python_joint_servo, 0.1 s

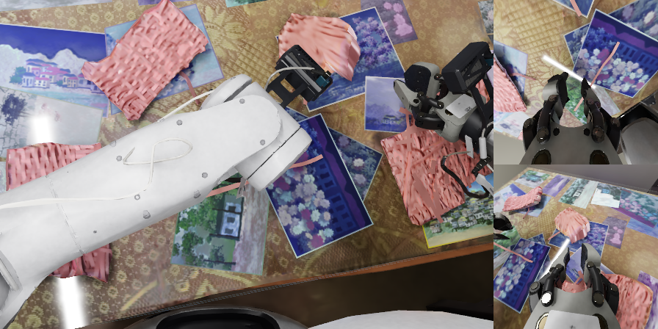R joints -90 -67 93 -101 -61 -38 32, 447 -198 84, 66 60 -44, 64 -76 -8, 21. L joints 42 -66 -21 -100 46 19 -74, 367 15 51, 23 -22 -95, -72 -69 -1, 21. Camera 150 189 865, 21 -19 -96, -4 -98 18
right.servo_j([-1.578, -1.171, 1.621, -1.755, -1.060, -0.660, 0.564])
right.gripper.move(0.021)
left.servo_j([0.732, -1.154, -0.371, -1.752, 0.807, 0.325, -1.287])
left.gripper.move(0.021)

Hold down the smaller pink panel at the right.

right.servo_j([-1.455, -1.155, 1.539, -1.664, -1.013, -0.691, 0.594])
right.gripper.move(0.022)
left.servo_j([0.719, -1.239, -0.378, -1.673, 0.835, 0.415, -1.294])
left.gripper.move(0.022)
